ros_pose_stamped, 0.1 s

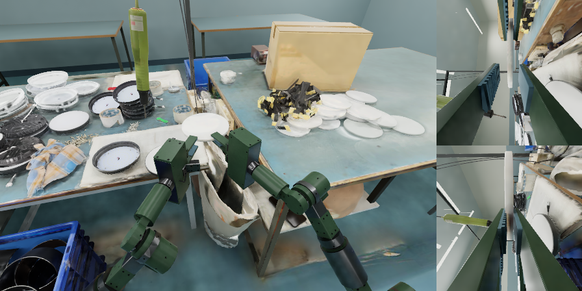R 625 8 145, 79 61 0, 0 0 -100, 8. L 594 76 146, 96 -29 1, 1 1 -100, 26. Base. Head 0 40. Camera 135 1 522, 77 0 -64, 1 -100 0
right_pose: {position: {x: 0.6250, y: 0.0083, z: 0.1447}, orientation: {x: -0.634, y: 0.310, z: -0.313, w: 0.635}}
right_gripper: {position: 0.0083}
left_pose: {position: {x: 0.5943, y: 0.0762, z: 0.1461}, orientation: {x: -0.415, y: 0.568, z: -0.569, w: 0.425}}
left_gripper: {position: 0.0259}
base: {forward: 0.0000, left: 0.0000, turn_left: 0.000}
head: {pan: 0.000, tilt: 0.700}

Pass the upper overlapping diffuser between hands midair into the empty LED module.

right_pose: {position: {x: 0.6251, y: 0.0083, z: 0.1445}, orientation: {x: -0.635, y: 0.310, z: -0.313, w: 0.635}}
right_gripper: {position: 0.0000}
left_pose: {position: {x: 0.5978, y: 0.0746, z: 0.1433}, orientation: {x: -0.417, y: 0.569, z: -0.569, w: 0.422}}
left_gripper: {position: 0.0263}
